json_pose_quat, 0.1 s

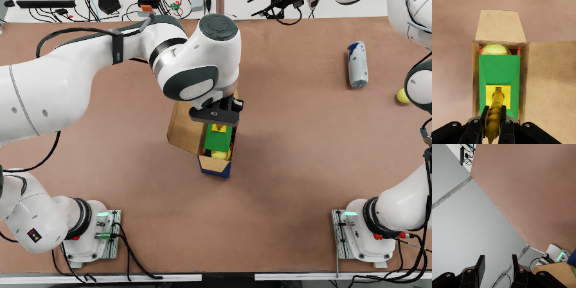R 645 -95 397, -15 93 -34, -61 -36 -71, 40. L 273 19 341, 0 0 -100, 16 99 0, 19. Camera -81 21 1039, 35 1 -94, 0 -100 -1
{"right": {"position": [0.645, -0.095, 0.397], "rotation": [0.518, -0.788, 0.225, 0.245], "gripper": 0.040}, "left": {"position": [0.273, 0.019, 0.341], "rotation": [0.002, -0.080, -0.997, 0.001], "gripper": 0.019}}

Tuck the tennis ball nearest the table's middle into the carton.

{"right": {"position": [0.650, -0.092, 0.404], "rotation": [0.531, -0.780, 0.220, 0.246]}, "left": {"position": [0.272, 0.026, 0.318], "rotation": [-0.001, -0.078, -0.997, -0.002], "gripper": 0.000}}
